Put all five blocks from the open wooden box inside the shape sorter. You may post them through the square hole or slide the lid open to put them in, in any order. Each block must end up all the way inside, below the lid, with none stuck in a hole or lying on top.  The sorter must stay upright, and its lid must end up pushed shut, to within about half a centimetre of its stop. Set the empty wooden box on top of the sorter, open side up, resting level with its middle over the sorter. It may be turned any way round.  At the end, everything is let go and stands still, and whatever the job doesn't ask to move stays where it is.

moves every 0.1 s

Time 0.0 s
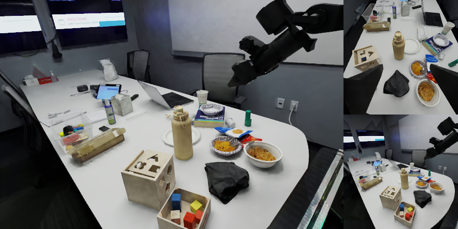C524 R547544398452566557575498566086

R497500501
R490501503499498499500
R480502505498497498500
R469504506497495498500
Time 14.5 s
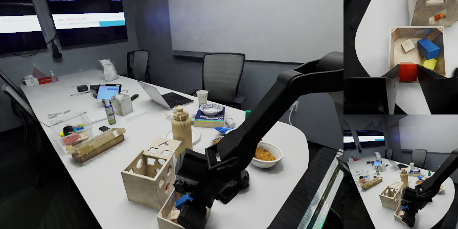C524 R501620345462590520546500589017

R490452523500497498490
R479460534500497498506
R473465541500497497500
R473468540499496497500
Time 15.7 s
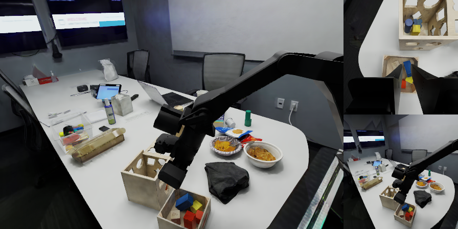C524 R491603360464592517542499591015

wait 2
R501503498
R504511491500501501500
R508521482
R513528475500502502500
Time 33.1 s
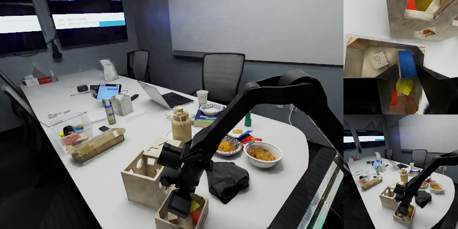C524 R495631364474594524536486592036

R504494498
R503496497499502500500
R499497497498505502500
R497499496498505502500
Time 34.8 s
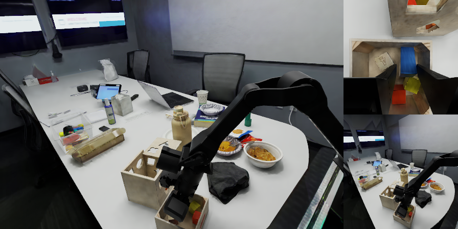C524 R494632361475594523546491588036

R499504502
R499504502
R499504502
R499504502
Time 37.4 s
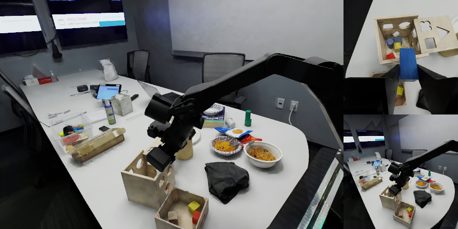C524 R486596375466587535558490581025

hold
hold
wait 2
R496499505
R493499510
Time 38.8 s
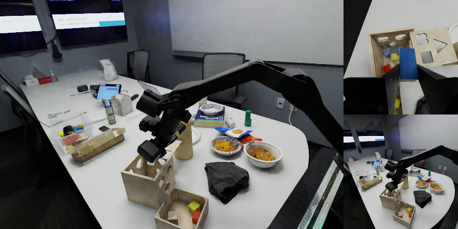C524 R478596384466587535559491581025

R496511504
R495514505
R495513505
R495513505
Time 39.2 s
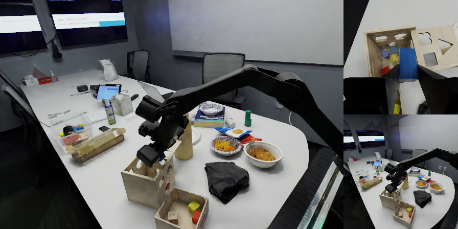C524 R476602386466587535558491581025

R495513505
R495513505
R496512505
R496512504
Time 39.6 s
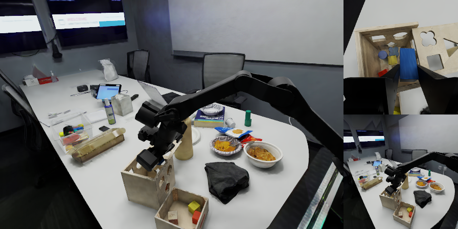C524 R475607388466587535558491581025

R496513503
R496514503
R496513503
R496514502
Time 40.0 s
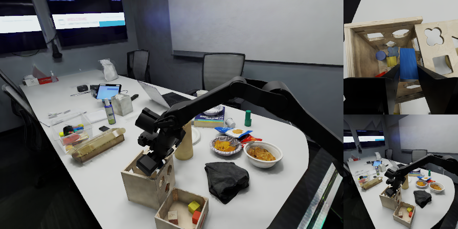C524 R473613389466587535558491581025

R497511502
R499505501500499500514
R499499500501499500514
R500499499500500500511
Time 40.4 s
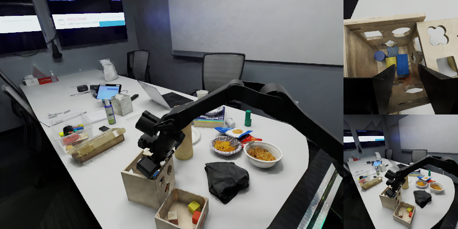C524 R473615389466587535558490581040

hold
R501490498
R504482496
R508471492499500498500
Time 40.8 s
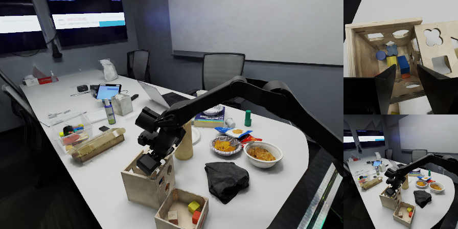C524 R474610388466588534558491581038

R512465488497499496500
R518467481495499493500
R521472475493499491500
R519481478493499491500
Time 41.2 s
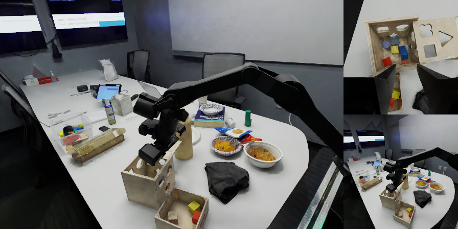C524 R481598381475593528556490582038

R514486482494499493500
R507493491498500497500
R503497497
hold
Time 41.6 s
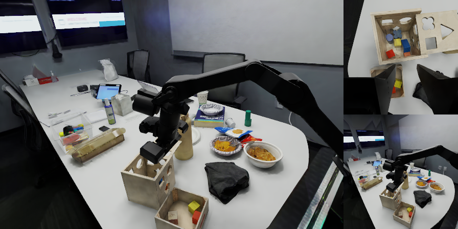C524 R483595377479595524555491583038

hold
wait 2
R509524484493498492500
R535571448479494475500
R563599420469494462500
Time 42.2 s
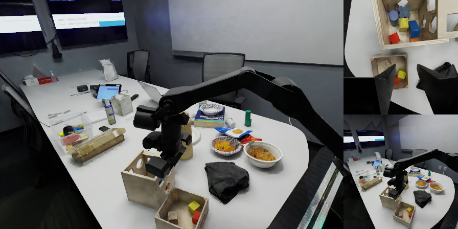C524 R493611365499600507550494586038

R563578429474496466500
R533532466488499484500
R506505495498500497500
hold
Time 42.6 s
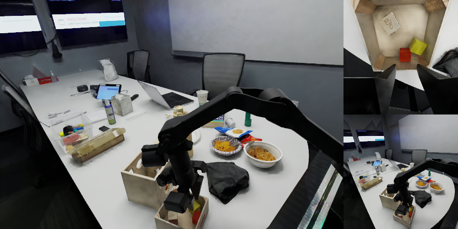C524 R505624351521597491548498588038

hold
hold
hold
R501506499501500499500
R502511498502500498500
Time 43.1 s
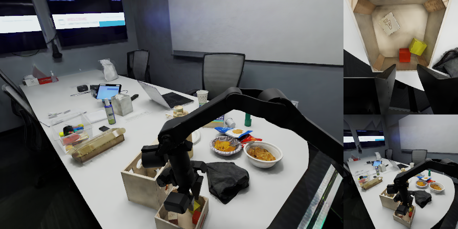C524 R506625352521597491548498588038

R502513498502500498500
R502513499502500498500
R502511499502500498500
R502510499
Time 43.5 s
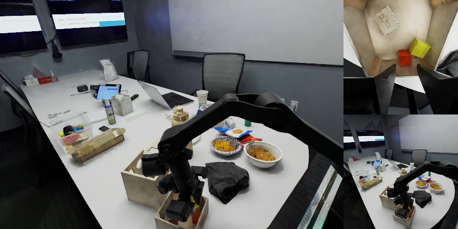C524 R507630351524597494547493588038

R501509499502500498500
R501509499
R501508499
R501504500501501499500
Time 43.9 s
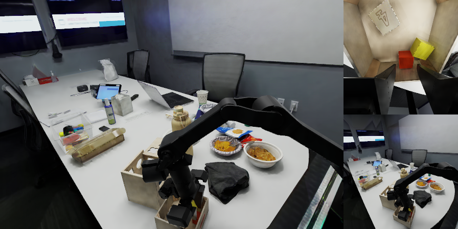C524 R507633350526596497547491588038

R501505500
R500505500
R501505500
R501505500
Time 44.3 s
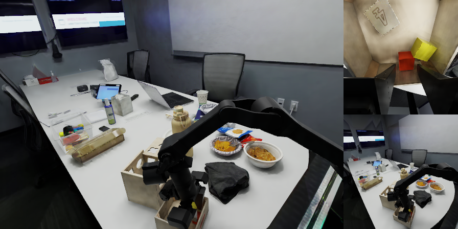C524 R508635350527596497547490587038

R501505499
R501505499
R501504500
R501505500
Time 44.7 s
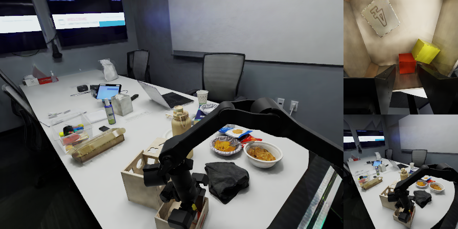C524 R508637350526596497547490587038

R501504500
R502505500
R501505500
R500504500
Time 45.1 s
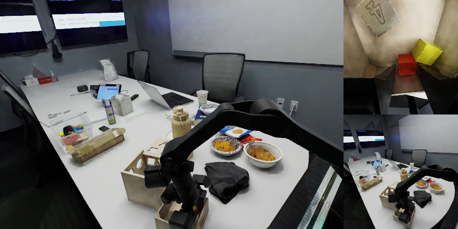C524 R509639350526596497547490587038

R501503500
R501502500500500500474
R501501500500500500474
R500501500500500500485
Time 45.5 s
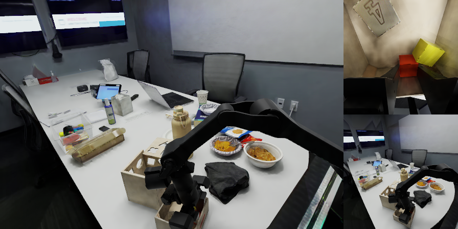C524 R509639350526596497547490587025

R500501500500500500487
R500500500500500500487
R500501500500500500487
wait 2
R501485500
R501470500
R497455505500499503490
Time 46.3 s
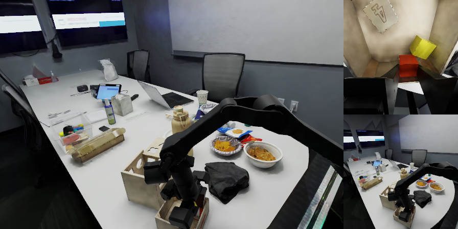C524 R509632350526596497548490587025

R492448510501498506490
R483453522503497512490
R476461530505496517490
R472467536506495519490
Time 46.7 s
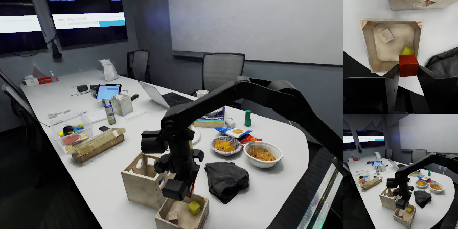C524 R501615359509600502545494589025

R469467537506495519490
R470468537506495518490
R470468536506495518490
R475473530506496515490
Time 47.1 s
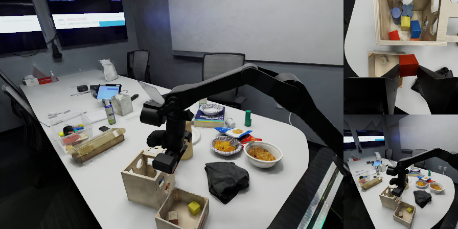C524 R489604374485598509540498592025

R480478524505497513490
R490489512503498507490
R496496504
hold
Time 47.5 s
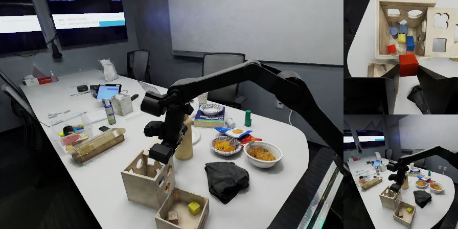C524 R485600379476596512538498592025

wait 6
R496502504
R493505507
R491507510
R491507510
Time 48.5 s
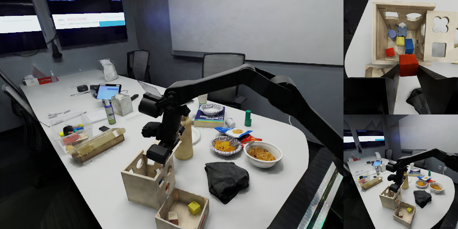C524 R482602381476596512538498592025

R491507510
R490506509
R491507510
R491506509
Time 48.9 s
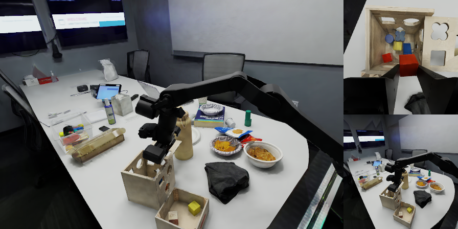C524 R479605385476596512538498592025

R493510505
R495512503
R495515502500500501490
R495515502
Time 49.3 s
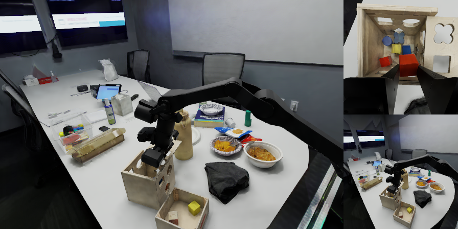C524 R477610387475596512538498592025

R495515502
R496515503
R496512502
R498506501500500500514
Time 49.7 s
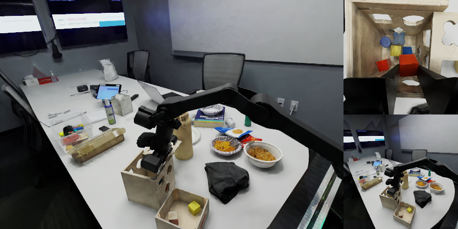C524 R475615387475596512538498592026

R499501500500500500514
R500499500500500501511
hold
R503491499
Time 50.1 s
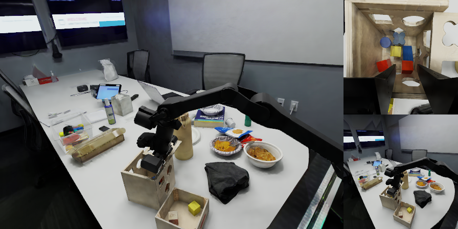C524 R475615387475596512538499592038

R506483498
R511471493501497499500
R515466490502495498500
R520469482503492496500
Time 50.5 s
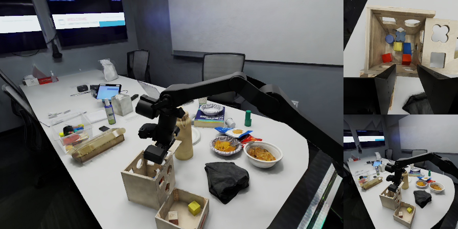C524 R480603384475596512534497594038

R522474476503489495500
R519482478502490495505
R514487483502493496505
R508493492501497498500
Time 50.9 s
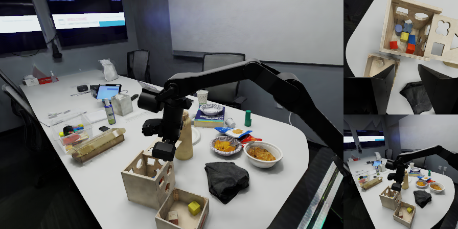C524 R486596377480597512522492597042

R503498498
hold
hold
hold
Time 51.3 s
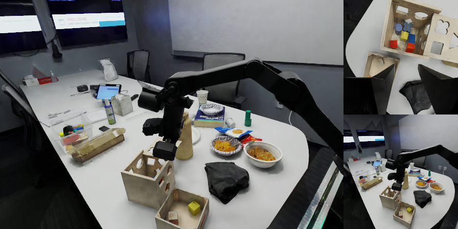C524 R487595377480597512522492597042

hold
R500502498501498500500
R503507496502494498500
R504512492502488495500
R507517489503483492500
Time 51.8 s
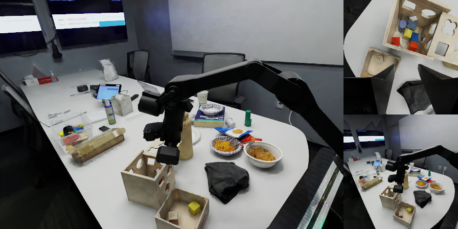C524 R487598375481598512513490599042

R509520486504479491500
R512525483504475489500
R513526482504472489500
R515526481503471488500
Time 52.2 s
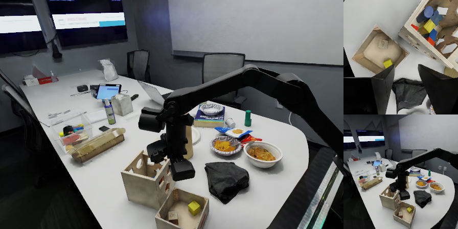C524 R492607368491599511478487597042

R516526482502471488500
R517524483502471488500
R517522484502472489500
R516519486501475490500
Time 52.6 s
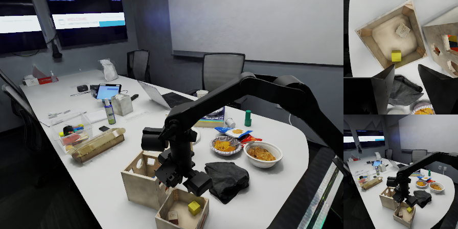C524 R500617360503599512436493577042

R514516489500480492500
R510512492500485494500
R506507495500491496500
R503502498500496498500
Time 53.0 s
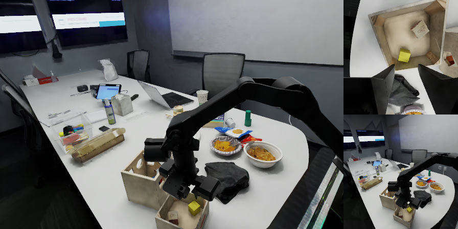C524 R503621357508599512423498563042

hold
hold
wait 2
R500506501
R500512502
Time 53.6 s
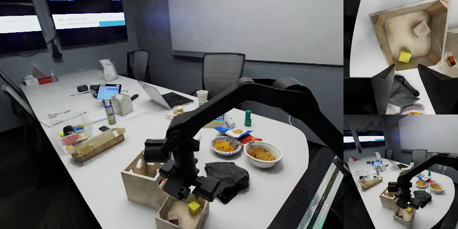C524 R504622358508599512422499563042

R500516501501500499500
R500516502
R500514502
R501513501501500499500
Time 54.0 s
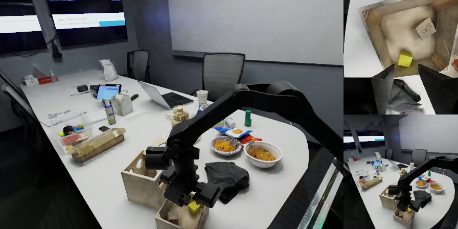C524 R504628358509599513422499563042

R500512501
R500511502
R500510502
R501509501501500499500
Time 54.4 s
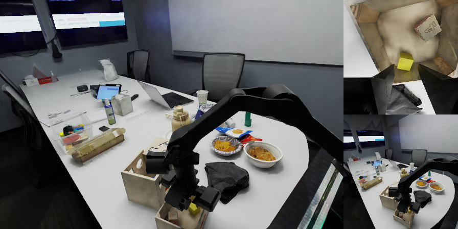C524 R504632359509599514422499563042

R501506501
R501504501
R499503500
R500504501
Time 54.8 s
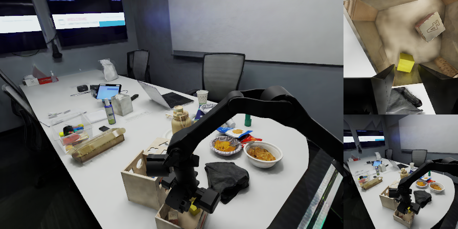C524 R504634359510598514422499563042

R501506501
R501506501
R500506501
R501505501
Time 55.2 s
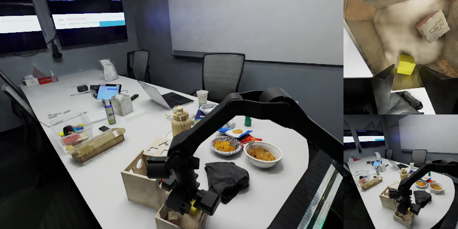C524 R504636359510598514422499563042

R501505501
R500504501
R500505501
R500504501
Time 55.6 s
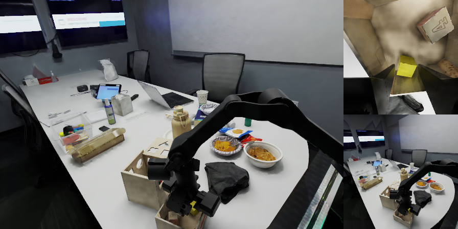C524 R504638359510598514423499563042

R500505500
R501503500
R501504500500500500494
R501504501500500500494
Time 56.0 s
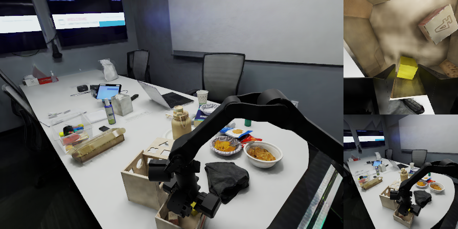C524 R505639359510598514423499563036

R500503501
R500502500500500500479
R500502500500500500477
R501502500500500499485
